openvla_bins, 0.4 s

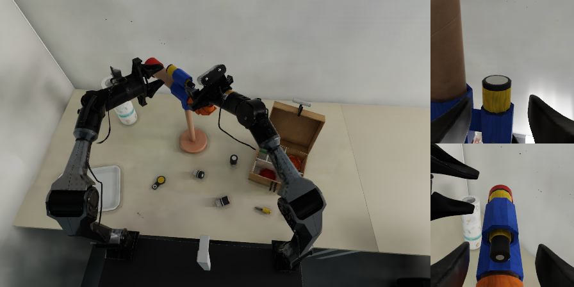R -57 -180 765, -67 -44 60, 71 -60 36, 59. L -181 -216 788, 68 -52 52, 13 -62 -77, 51. Camera 1021, 1 -48 -88

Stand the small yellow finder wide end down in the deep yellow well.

122 125 133 132 126 127 152 128 128 128 128 128 128 128
